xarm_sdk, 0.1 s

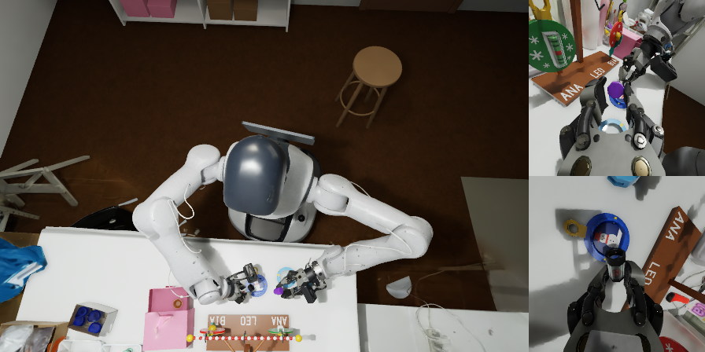R 412 19 44, -3 52 -85, 72 60 34, 28. L 366 152 131, 66 -75 -11, -69 -65 30, 27. Camera 328 77 1340, -31 -8 -95, -25 97 0
right.set_servo_cartesian([411.9, 18.7, 43.9, 158.1, -23.1, 139.1])
right.set_gripper_position(197)
left.set_servo_cartesian([365.9, 152.0, 131.1, 109.7, -71.5, 22.6])
left.set_gripper_position(193)

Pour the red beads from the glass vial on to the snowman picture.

right.set_servo_cartesian([415.1, 21.5, 39.2, 158.2, -23.2, 139.2])
right.set_gripper_position(0)
left.set_servo_cartesian([365.9, 152.0, 131.1, 109.6, -71.6, 22.7])
left.set_gripper_position(0)
